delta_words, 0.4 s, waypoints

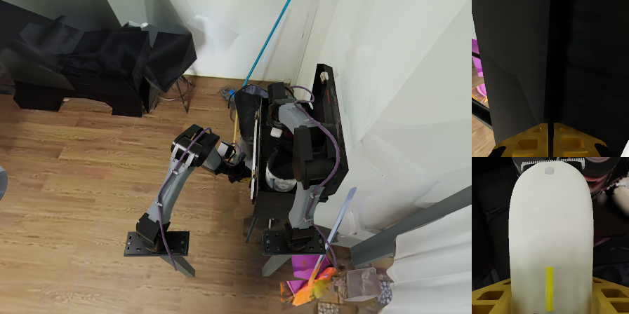R 190 808 638, 22 86 46, 92 -3 -39, 40. L 79 1032 508, 84 55 -6, 55 -83 4, 0. Camera 908, 1 86 51, 100 -1 0

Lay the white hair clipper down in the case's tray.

R left 3 down 31 near 11 ccw 15 tipleft 1 close 5 L right 11 up 9 away 6 tipaway 3 cw 1 tipright 3
